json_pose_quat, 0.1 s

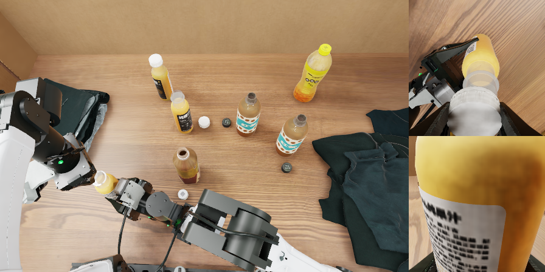R 218 305 65, 34 94 -5, 94 -34 0, 53. L 212 305 227, -2 0 -100, 80 61 -1, 38. Camera 49 8 752, 44 7 -89, 4 -100 -6
{"right": {"position": [0.218, 0.305, 0.065], "rotation": [0.396, -0.593, -0.416, -0.564], "gripper": 0.053}, "left": {"position": [0.212, 0.305, 0.227], "rotation": [0.009, -0.444, -0.896, 0.004], "gripper": 0.038}}

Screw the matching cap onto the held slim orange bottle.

{"right": {"gripper": 0.033}, "left": {"position": [0.216, 0.304, 0.226], "rotation": [0.009, -0.448, -0.894, 0.004], "gripper": 0.027}}
